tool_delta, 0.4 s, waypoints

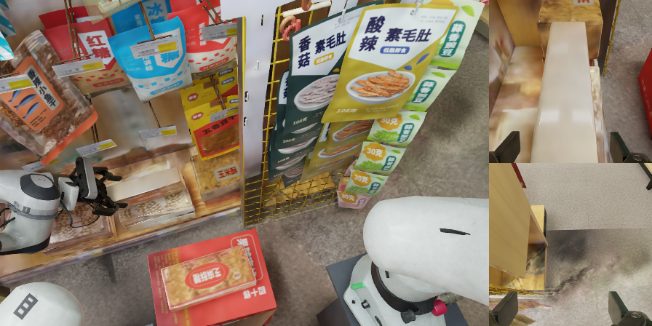R 521 515 607, -14 88 45, 96 1 29, 88. L -366 1152 492, 69 69 23, 31 1 -95, 87. Camera 1367, 0 89 46, 100 0 0

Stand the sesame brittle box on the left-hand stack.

L554507504500518500501
